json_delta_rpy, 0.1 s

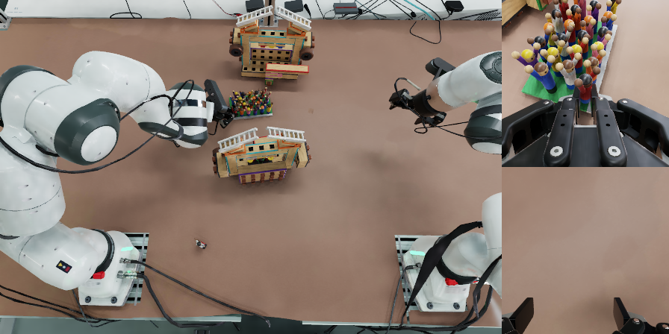R 419 -410 202, 25 5 -97, -49 -86 -17, 88. L 512 136 34, 31 -64 -70, -91 -42 -1, 14. Camera -49 58 1044, 33 1 -95, 1 -100 -1

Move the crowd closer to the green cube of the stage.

{"left": {"position": {"x": 0.2, "y": -0.2, "z": -0.5}, "grip": 0.00}}
